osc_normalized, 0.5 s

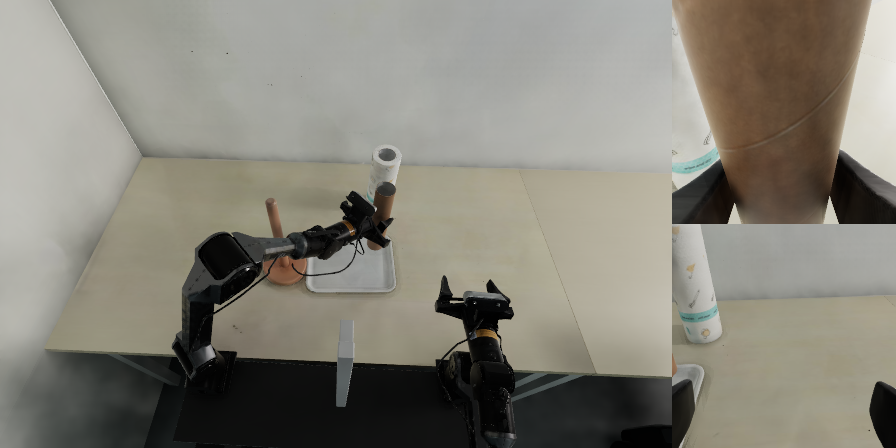R 177 -303 197, 97 -4 -25, -5 -100 -3, 100. L 377 -109 183, 64 -68 -36, -73 -68 -2, 50. Camera -184 -8 952, 57 2 -82, 4 -100 0

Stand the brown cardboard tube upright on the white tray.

[0.000, 0.000, 0.000, 0.000, 0.000, 0.000, -1.00, -0.004, 0.011, -0.169, 0.000, 0.000, 0.000, 0.11]
